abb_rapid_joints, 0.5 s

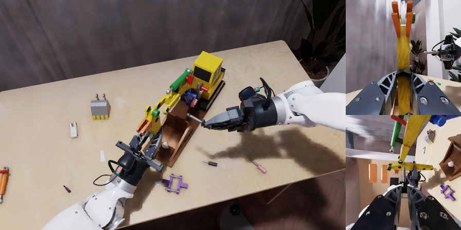R joints -4 -28 -33 -86 128 42 56, 394 -111 230, 6 100 -8, 7 -8 -99, 11. L joints 55 -44 -5 -90 -44 -48 12, 450 22 168, 68 -68 26, -71 -70 1, 20. Camera 84 62 819, 52 -12 -84, -23 -97 0
T_ROB_R: MoveAbsJ [-4.0,-27.9,-32.6,-85.7,128.5,41.8,55.9], vmax, fine, tool0;
T_ROB_R: g_MoveTo 11.4;
T_ROB_L: MoveAbsJ [55.4,-43.9,-4.9,-89.5,-43.7,-48.2,11.8], vmax, fine, tool0;
T_ROB_L: g_MoveTo 19.9;

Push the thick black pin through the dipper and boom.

T_ROB_R: MoveAbsJ [-5.4,-33.6,-31.9,-82.6,131.8,45.0,57.9], vmax, fine, tool0;
T_ROB_R: g_MoveTo 0.0;
T_ROB_L: g_MoveTo 0.0;
